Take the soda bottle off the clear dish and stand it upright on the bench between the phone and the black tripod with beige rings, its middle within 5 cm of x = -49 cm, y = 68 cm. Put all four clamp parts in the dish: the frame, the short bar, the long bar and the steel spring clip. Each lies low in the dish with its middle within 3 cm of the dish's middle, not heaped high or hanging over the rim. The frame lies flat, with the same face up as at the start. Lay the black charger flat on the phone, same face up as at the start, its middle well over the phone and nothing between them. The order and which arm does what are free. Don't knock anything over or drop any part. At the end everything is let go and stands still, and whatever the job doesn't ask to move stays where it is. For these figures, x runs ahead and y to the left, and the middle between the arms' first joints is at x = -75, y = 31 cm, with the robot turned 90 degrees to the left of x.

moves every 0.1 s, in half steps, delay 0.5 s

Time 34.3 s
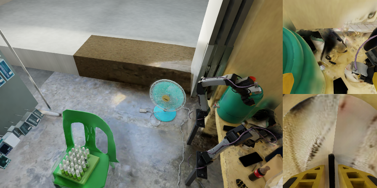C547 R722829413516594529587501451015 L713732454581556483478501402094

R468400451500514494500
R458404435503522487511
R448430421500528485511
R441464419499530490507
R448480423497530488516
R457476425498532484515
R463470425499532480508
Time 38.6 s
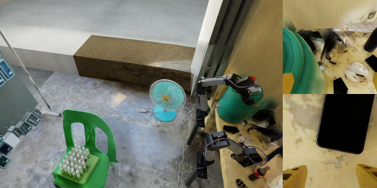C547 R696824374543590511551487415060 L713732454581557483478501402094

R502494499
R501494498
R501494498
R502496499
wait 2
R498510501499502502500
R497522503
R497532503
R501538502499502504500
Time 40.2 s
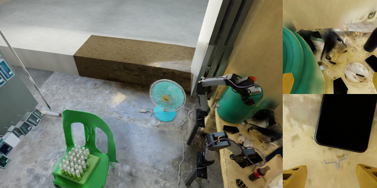C547 R695828373542590510550486415060 L713732454581557483478501402094

R497524505502500506483
R491526505501500510483
R486524504501500510491
R486520502499500511500
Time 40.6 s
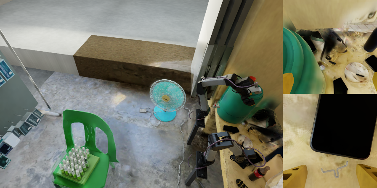C547 R698830373544589510550485415060 L713732454581557483478501402094

R485520500499502511500
R487520499498502509500
R487520499498502509460
R485520500499502511460
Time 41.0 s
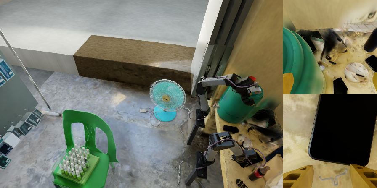C547 R699830373545588511550485415044 L713732454581557483478501402094

R488518501498500509478
R485522500499502511500
R488516501500502508500
R488514501500500508500
R492492500500502506500
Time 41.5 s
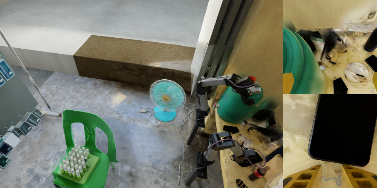C547 R699830373545588511550485415012 L713732454581557483478501402094

R497472497499502504500
R508450498
R524434498
R533430499
R529438500
R511468501502502506500
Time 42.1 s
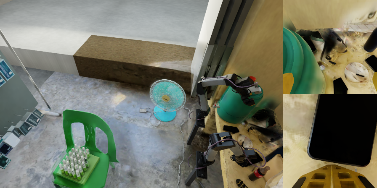C547 R698831373544589510550485415000 L713732454581557483478501402094

R498492501502502506500
R490508501502502508500
R492508500502502506500
R492508502502502506500
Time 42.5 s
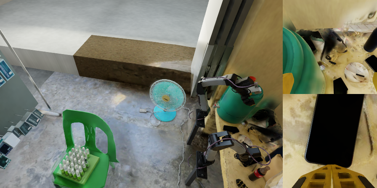C547 R704820373546588510549484415000 L713732454581557483478501402094

R492508502502502506500
R492508502502502506500
R492508502502502506500
R492508500502502506500
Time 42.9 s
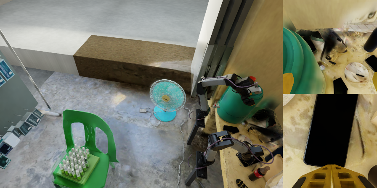C547 R705818373546588510549484414000 L713732454581557483478501402094

R494506500502502506500
R496506501
R496504501
R498504501
R498504501
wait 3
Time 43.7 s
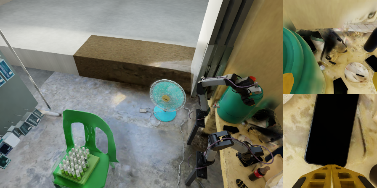C547 R704819373545589510549485414000 L713732454581557483478501402094

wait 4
R502498501
R504498501
R499500498499498504500
R494502493499498511500
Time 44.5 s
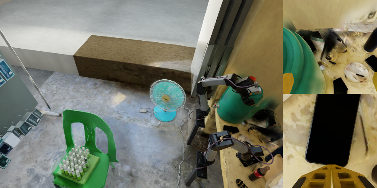C547 R704819373543590510549486414000 L713732454581557483478501402094

R489504489497496521500
R484504486497494526500
R479508485496492530540
R474510486496490530540
R475508490497490526540
R475506490496492524524
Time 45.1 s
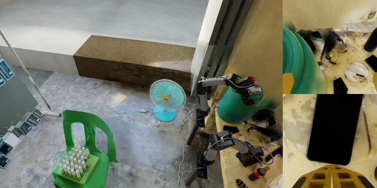C547 R703821373538592510549489414000 L713732454581557483478501402094

R477504490496492522516
R481504491496492518505
R482504488496494518500
R482504488496494518500
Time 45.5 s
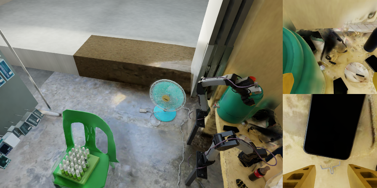C547 R701822370525596509551495414046 L713732454581557483478501402094

R487500491497494513500
R490498494498494509500
R491498496497494505500
R495498497499494502500
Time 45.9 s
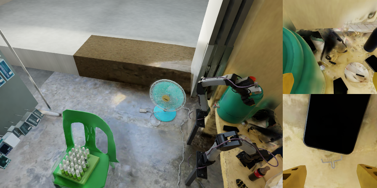C547 R699823369516598509553499415062 L713732454581557483478501402094

R497498497499494502500
R497496497499494502500
R497496497
R497496497
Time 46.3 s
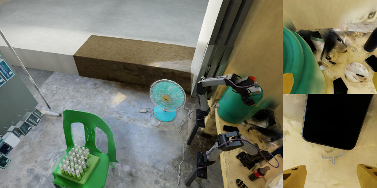C547 R698824369512599509553501415062 L713732454581557483478501402094

R499496496
R499498498
hold
hold
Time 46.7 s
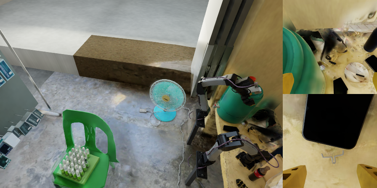C547 R697824369511599509553501415062 L713732454581557483478501402094

R499496498
R499496498
R499496498
hold
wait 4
